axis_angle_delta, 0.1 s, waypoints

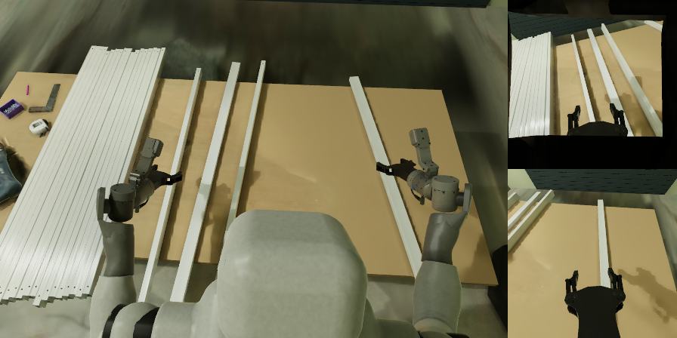R 585 -333 152, 75 21 -62, 25 -97 -2, 72. L 493 351 156, 77 -13 -62, -20 -98 -3, 72. Camera -69 36 1072, 54 5 -84, 9 -100 0

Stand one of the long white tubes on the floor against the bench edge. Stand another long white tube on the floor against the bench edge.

right position: 2.1 -1.3 -2.5; rotation: 0.29 -0.88 0.37 1.7
left position: 4.1 0.5 -2.1; rotation: -0.12 0.66 0.74 3.6
